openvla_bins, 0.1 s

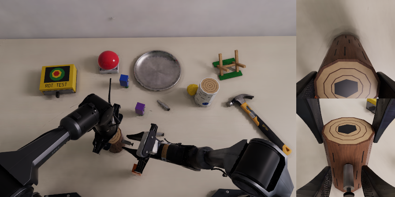R -66 150 791, -87 -11 48, 33 -85 41, 35. L -125 121 784, 1 43 90, 34 -85 40, 70. Camera 876, 0 -43 -90

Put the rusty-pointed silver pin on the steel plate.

128 128 128 128 128 127 79 128 128 128 128 128 128 128
